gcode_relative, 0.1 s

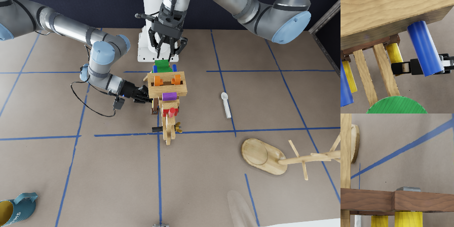R 449 -24 78, 19 87 -45, -3 -45 -89, 22. L 371 27 285, 12 -17 -98, -27 -95 14, 42. Camera 807 5 703, -41 7 -91, 6 100 5

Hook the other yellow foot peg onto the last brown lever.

T1 G91 G1 X0.2 Y-0.4 Z-0.1 A0.0 B0.0 C0.0 S0.0
